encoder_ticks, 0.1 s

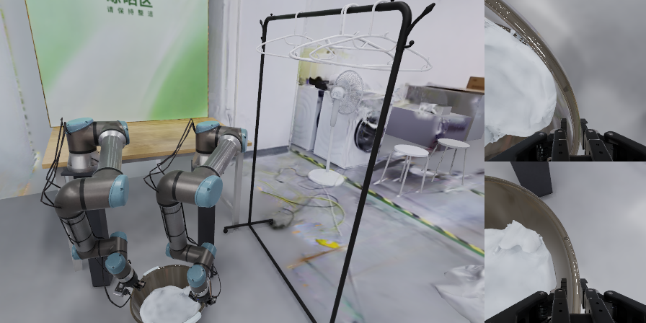R joints 245 9 94 -171 -91 -2, -349 -270 145, 34 -14 -93, -38 -92 0, 20. L joints -81 13 100 -181 -77 -151, -216 60 144, 40 -16 -90, 38 92 0, 19. Camera -1361 -212 1304, 91 -18 -38, -16 -98 6
4837,2155,3113,99,1009,2024,20,1128,2199,3189,-14,1174,329,19

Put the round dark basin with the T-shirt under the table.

4838,2155,3112,101,1009,2023,59,1128,2199,3189,-14,1174,329,0
